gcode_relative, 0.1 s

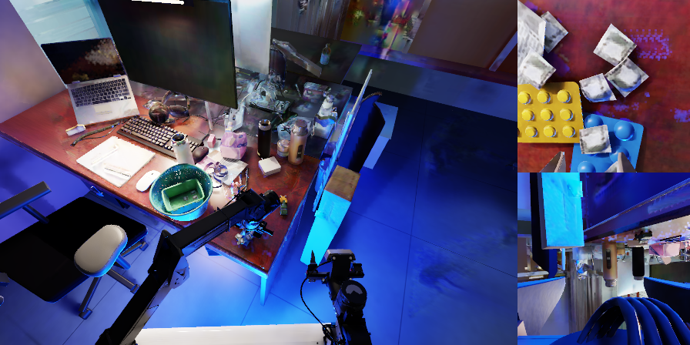R 238 -301 88, 96 1 -27, 0 100 4, 88. L 363 -50 36, 25 12 -96, -41 -88 -22, 31. Camera -58 -69 839, 65 -3 -76, -3 -100 1

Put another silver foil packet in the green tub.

T2 G91 G1 X0.6 Y0.6 Z-3.0 A0.0 B0.2 C0.1 S31.1
